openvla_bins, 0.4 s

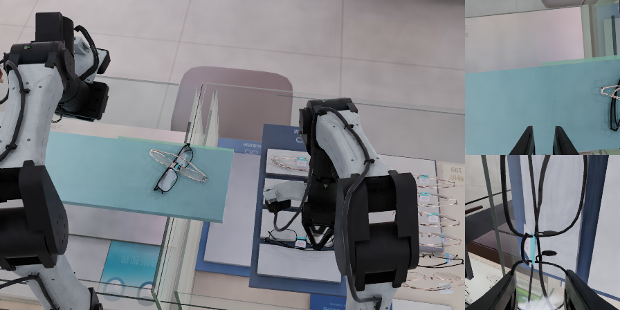R 155 150 959, -3 87 48, 12 -48 87, 36. L -265 -84 989, 8 20 98, 98 19 -12, 16. Camera 976, 0 -54 -84

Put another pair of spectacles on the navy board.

129 129 127 127 124 128 78 128 128 128 128 128 128 42
